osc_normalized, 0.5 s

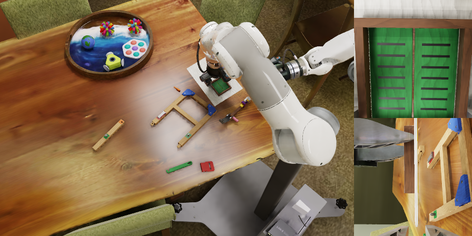R 323 -93 129, 50 85 -18, 0 -20 -98, 11. L 433 -7 127, 0 -20 -98, 25 95 -20, 64. Camera -33 693 1204, 36 -36 -86, -71 -70 0

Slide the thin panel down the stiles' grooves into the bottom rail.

[-0.015, -0.034, 0.048, -0.046, -0.039, 0.030, 0.74, 0.000, 0.000, 0.000, 0.000, 0.000, 0.000, 0.43]
